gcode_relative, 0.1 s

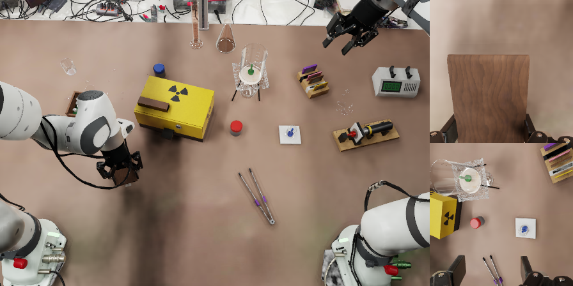R 505 -390 408, -10 36 -93, -2 -93 -36, 64. L 199 252 76, -35 -13 -93, 31 -95 2, 70. Camera -198 -30 1184, 44 -1 -90, 2 -100 2

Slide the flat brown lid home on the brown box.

T1 G91 G1 X-4.3 Y9.8 Z-4.8 A1.8 B0.0 C0.7 S58.6
T2 G91 G1 X3.0 Y-6.3 Z4.4 A0.1 B-0.7 C-2.7 S29.3
